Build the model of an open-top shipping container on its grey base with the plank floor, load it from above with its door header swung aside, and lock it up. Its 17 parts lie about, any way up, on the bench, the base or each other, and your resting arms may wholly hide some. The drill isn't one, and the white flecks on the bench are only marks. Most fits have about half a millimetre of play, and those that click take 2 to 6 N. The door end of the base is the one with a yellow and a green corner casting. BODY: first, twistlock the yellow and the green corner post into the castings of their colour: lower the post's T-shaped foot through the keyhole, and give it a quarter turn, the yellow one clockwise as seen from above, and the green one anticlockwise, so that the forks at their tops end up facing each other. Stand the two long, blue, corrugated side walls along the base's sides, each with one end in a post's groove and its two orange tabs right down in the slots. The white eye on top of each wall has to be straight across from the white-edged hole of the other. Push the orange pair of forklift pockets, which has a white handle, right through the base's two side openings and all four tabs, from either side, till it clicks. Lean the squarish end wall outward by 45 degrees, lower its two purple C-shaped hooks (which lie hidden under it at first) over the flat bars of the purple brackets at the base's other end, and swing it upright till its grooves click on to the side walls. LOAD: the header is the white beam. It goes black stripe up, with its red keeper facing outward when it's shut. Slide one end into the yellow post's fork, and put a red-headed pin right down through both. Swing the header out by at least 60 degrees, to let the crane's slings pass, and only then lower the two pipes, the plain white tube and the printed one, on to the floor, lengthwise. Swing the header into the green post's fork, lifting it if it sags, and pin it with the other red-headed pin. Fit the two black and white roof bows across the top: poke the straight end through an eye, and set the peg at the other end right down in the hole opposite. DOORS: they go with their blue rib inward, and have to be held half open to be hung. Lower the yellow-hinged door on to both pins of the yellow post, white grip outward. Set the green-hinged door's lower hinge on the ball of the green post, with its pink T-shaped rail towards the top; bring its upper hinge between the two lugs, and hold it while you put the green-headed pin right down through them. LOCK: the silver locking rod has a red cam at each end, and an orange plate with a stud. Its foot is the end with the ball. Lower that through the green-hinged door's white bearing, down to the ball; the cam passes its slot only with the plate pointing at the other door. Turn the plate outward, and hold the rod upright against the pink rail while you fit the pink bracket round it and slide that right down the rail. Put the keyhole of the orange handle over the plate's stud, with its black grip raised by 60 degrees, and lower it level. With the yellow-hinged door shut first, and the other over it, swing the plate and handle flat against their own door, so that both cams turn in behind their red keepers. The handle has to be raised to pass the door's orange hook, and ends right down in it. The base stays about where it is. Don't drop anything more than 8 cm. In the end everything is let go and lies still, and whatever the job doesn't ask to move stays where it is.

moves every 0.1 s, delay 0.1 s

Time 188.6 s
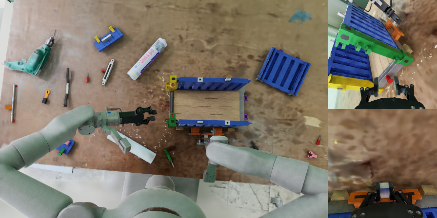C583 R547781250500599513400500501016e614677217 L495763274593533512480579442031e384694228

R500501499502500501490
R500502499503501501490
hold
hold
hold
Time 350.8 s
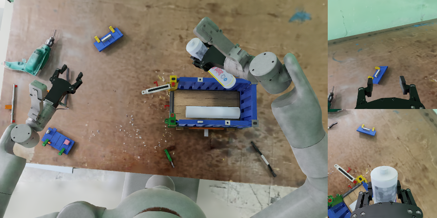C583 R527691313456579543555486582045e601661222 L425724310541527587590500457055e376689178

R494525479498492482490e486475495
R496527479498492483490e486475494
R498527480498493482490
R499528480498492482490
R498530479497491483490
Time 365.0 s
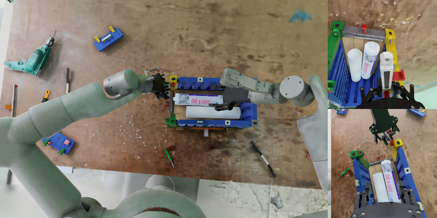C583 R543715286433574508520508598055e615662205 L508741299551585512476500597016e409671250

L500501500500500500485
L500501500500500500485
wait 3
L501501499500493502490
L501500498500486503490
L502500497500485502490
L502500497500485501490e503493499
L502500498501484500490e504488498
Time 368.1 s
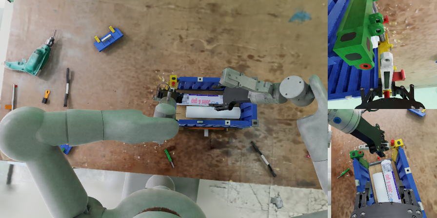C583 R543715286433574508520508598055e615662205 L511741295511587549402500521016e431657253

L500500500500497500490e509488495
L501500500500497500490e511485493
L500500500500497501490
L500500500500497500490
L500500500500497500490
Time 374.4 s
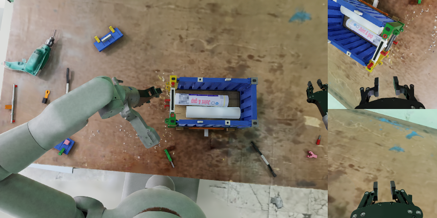C583 R641736301494546589597483515025e628692165 L494710283539591513422541453029e405648230

R516521481501506503500 L497493498497497495500
R518522478501507503500 L500498499
R519525475500507503500
R517523474500507503500
R516522472500507503500e496497484
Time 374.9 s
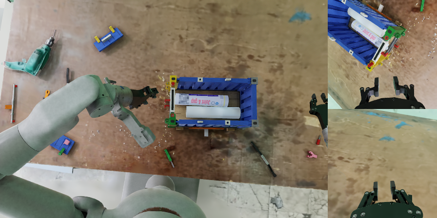C583 R650746291502544590599487504025e626694157 L493708283543590512424543450029e401650229

R516522472500507503500e496495485
R515527469498506502500
R514526468499506502500
R514521470500507503500
R513521469499507503500
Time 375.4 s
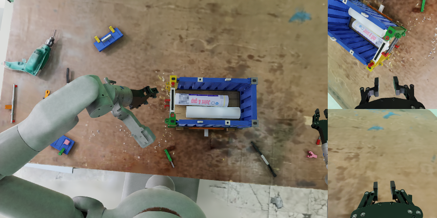C583 R658756277511543589599492492025e624694149 L493708283543589512425543450029e401649228

R511520469499506502500
R511520468499506502500
R510520467499507503500
R509520467499507503500
R508520467498506502500e495491491
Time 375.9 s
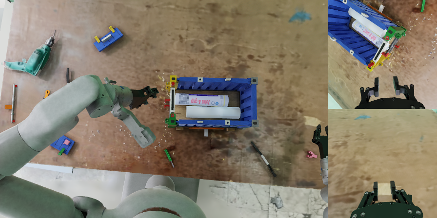C583 R663765262519545587598495481025e621693142 L493708283543589512425543450029e401649228

R506519467498506502500e496489492
R504520466498506502500
R504519468498506503500
R503513479499504502500
R501509483499503501500e500491500
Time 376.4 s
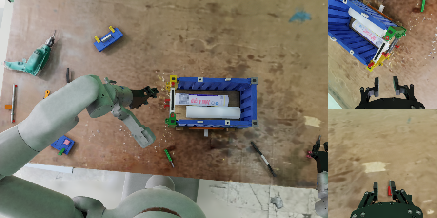C583 R666773247526548584596498472025e618690138 L493708283543589512425543450029e401649228

R501509483499503501500e501489502
R499511484498502501500
R499509488
R499506490499502501500
R500505491e502492504
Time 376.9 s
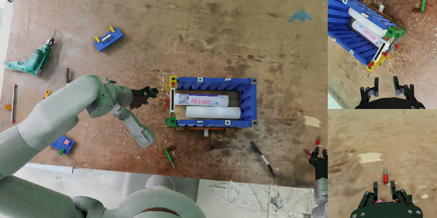C583 R667777241528549582595499468025e618688137 L493708283543589512425543450029e401649228

R500504492e503491506
R499506493499501501500
R499505494
R499504495
R499503495
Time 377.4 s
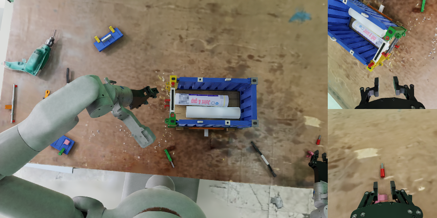C583 R667778238529549582594500466025e618685138 L493708283543589512425543450029e401649228

R500502497e502495505
Re502495505
R499502500
hold
hold
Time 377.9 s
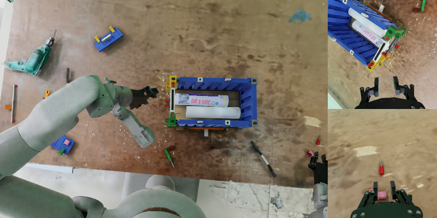C583 R667779237529550582594500466025e619685139 L493708283543589512425543450029e401649228

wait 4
R500501502
R501503505
R501504506
R501503506
R501503505
R502503505499501500500e505498510
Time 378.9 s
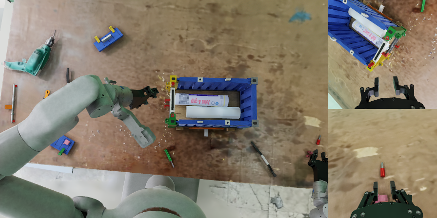C583 R667780239529550582594500466025e620685142 L493708283543589512425543450029e401649228

R501504506e505498511
R500505506
R500503503
R501503503
R502503504
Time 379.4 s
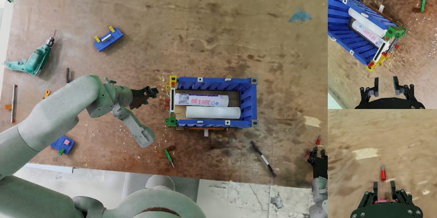C583 R668782242530550581594500466025e622685145 L493708283543589512425543450029e401649228

R502504505
R502504505
R502504505
R502503506
R502502505
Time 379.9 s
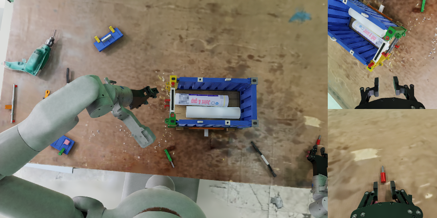C583 R669783244530550581594500466025e623687148 L493708283543589512425543450029e401649228

R502502504
R502503504
R501504505
R501504506
R502503506
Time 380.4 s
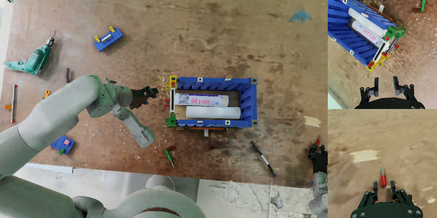C583 R670785246530550581594500466025e624688151 L493708283543589512425543450029e401649228

R502503506
R502503504
R501503502
R500502501
R500502501
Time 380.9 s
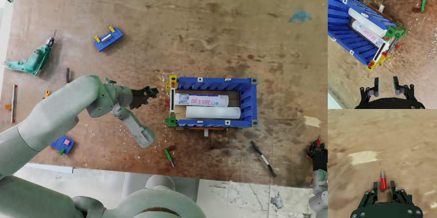C583 R670786248530550581594500466025e625689153 L493708283543589512425543450029e401649228

R501502501
R501503501
R500504501
R500500500
R500500500500500500500
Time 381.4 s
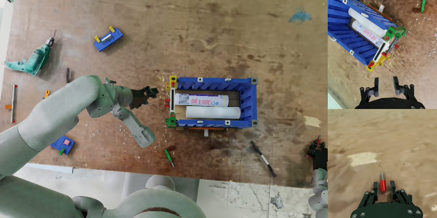C583 R671786249530550581594499465025e626689154 L493708283543589512425543450029e401649228

hold
hold
R500500500500500500488
R500500500500500500488
R500500500500500500479
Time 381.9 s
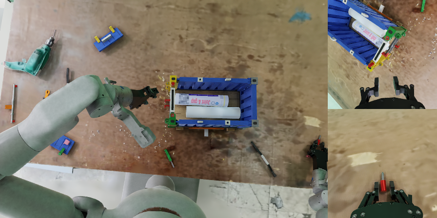C583 R671786249530549582594500465015e626689154 L493708283543589512425543450029e401649228

R501501501500500500485
R501501501500500500490
R500501501500500500490
R499501500500500500490
hold
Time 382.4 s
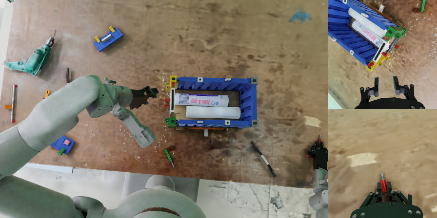C583 R671786249530549582594499465011e626689154 L493708283543589512425543450029e401649228

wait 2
R499496500
R499492500
R501484500
R503476500
R503473500
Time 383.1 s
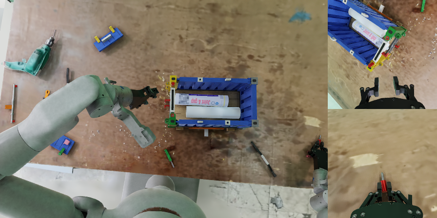C583 R670782249530550581594500466011e624688151 L493708283543589512425543450029e401649228

R503472500
R503482501
R503491501
R501497500
R501497500
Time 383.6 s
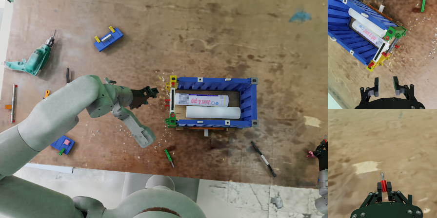C583 R671776249530550581594500465011e622686145 L493708283543589512425543450029e401649228

R501497500
hold
hold
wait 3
R491489515503494496490
R483479529506488492490
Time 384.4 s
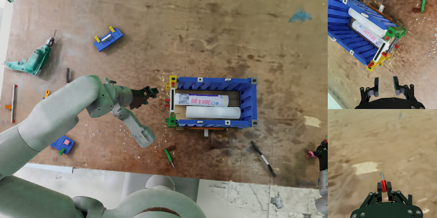C583 R670774251529548583595497468011e622686146 L493708283543589512425543450029e401649228

R477473536508486490490
R477473534508487490490
R476472532508487489490
R475472531508487489490
R474472528508487489490
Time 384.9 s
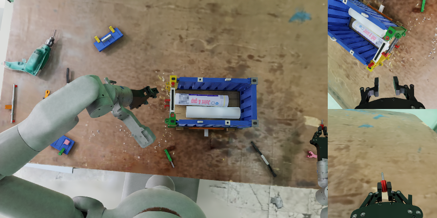C583 R658759267515531594598481491011e624687148 L493708283543589512425543450029e401649228

R474472526508487489490
R473473524508488489490
R472473523508488488490
R471474521508488488490
R472473519508488488490
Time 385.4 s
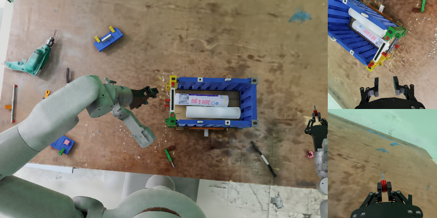C583 R644745278498516599591460508011e625688151 L493708283543589512425543450029e401649228

R471474517508488488490
R471474516508489488490e503498509
R470476514508489488490e503497509
R469482511507489487490
R470483509507489487490
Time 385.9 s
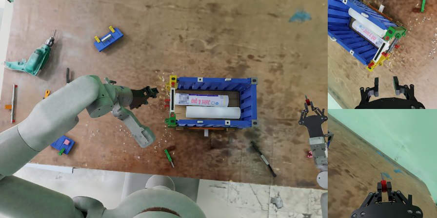C583 R629733285480504598576438518011e626688155 L493708283543589512425543450029e401649228

R470480509508489488490
R470479508508489488490
R470480507508490487490
R470480505509490487490
R470481504509489487490
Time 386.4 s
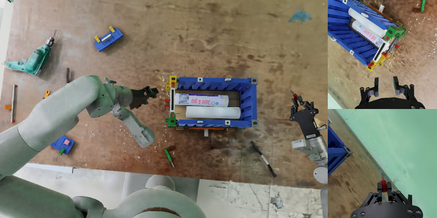C583 R614723288461498592555419521011e626689157 L493708283543589512425543450029e401649228

R471483503509489487490
R472484503509490487490
R472486502508490487490
R471486501509490487490
R472487500509490488490
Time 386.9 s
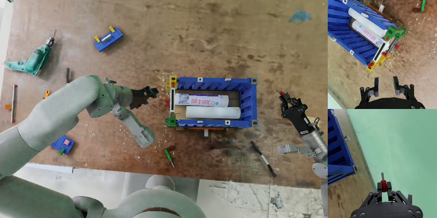C583 R600716288444496583529406516011e627690160 L493708283543589512425543450029e401649228

R472489499508490488490
R483492500505494493490
R485493499505494494490
R484495498506494492490
R485494499506494493490
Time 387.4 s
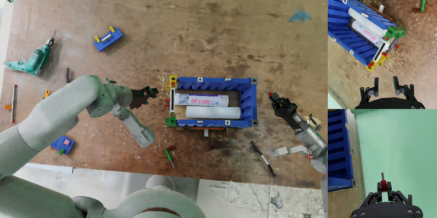C583 R590713287433498574511401508011e628691162 L493708283543589512425543450029e401649228

R490496500503496496490
R492497500502497496490
R492498500503497495490
R491497499503496496490
R492497499502497497490
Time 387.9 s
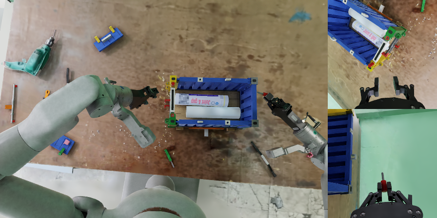C583 R585712286428501569502400503011e628691164 L493708283543589512425543450029e401649228

R493498500502497497490
R493499500502497497490
R493498500503497497490
R496498500
R498499501
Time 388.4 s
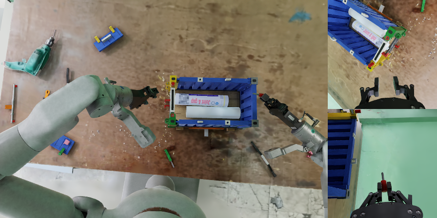C583 R582711286425502567497400499011e628691165 L493708283543589512425543450029e401649228

hold
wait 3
R490498498503496495490
R481497496507492489490
R476495495509489487490
R476496495508489487490
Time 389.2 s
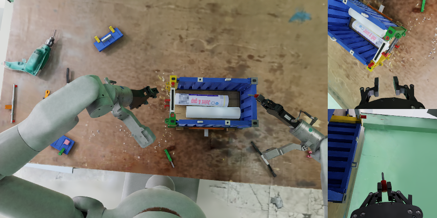C583 R576711284420507559484402490011e628691167 L493708283543589512425543450029e401649228

R478497495508489487490
R478497495508489487490
R478498495508489488490
R478498495508489488490
R479500495508488487490
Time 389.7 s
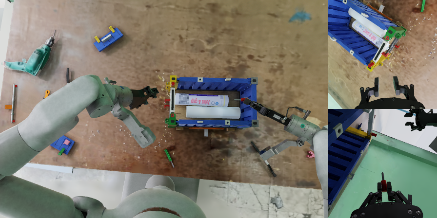C583 R566712282413520545465410472011e629692173 L493708283543589512425543450029e401649228

R479500495508488487490
R480500496508488488490
R480500495508488488490
R480501496507488488490
R480501495507488487491
